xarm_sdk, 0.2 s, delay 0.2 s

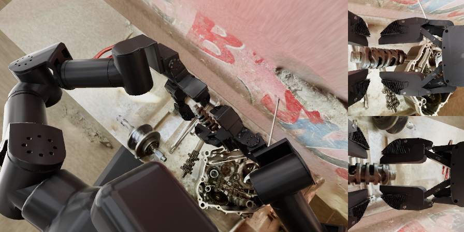R 339 19 184, 12 63 -77, 98 -17 1, 54. L 346 54 192, -10 -59 -81, -98 20 -3, 40. Camera 179 36 1007, 13 9 -99, 56 -83 0
right.set_servo_cartesian([338.9, 19.2, 183.8, 179.3, -40.1, 80.5])
right.set_gripper_position(558)
left.set_servo_cartesian([346.2, 54.4, 191.5, -178.2, -36.3, -102.5])
left.set_gripper_position(408)

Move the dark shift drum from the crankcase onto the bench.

right.set_servo_cartesian([332.6, -19.2, 214.4, 179.9, -38.2, 81.2])
right.set_gripper_position(577)
left.set_servo_cartesian([347.5, 149.2, 169.7, -177.8, -38.0, -94.0])
left.set_gripper_position(0)
